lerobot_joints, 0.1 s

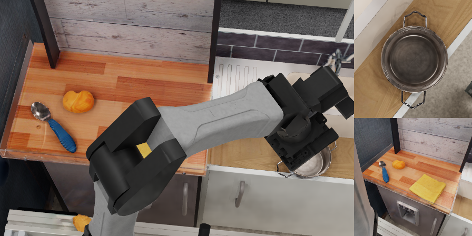R joints -54 101 76 -43 -1 -3, 219 -297 166, 24 -29 -93, -77 -63 0, 58. Camera -203 -152 1128, 44 5 -90, 11 -99 0
{"j1.pos": -53.7, "j2.pos": 101.0, "j3.pos": 76.4, "j4.pos": -43.2, "j5.pos": -1.1, "j6.pos": -2.7, "grip.pos": 78}

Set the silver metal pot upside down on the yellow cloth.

{"j1.pos": -53.7, "j2.pos": 99.0, "j3.pos": 72.0, "j4.pos": -36.0, "j5.pos": -1.4, "j6.pos": -2.5, "grip.pos": 78}
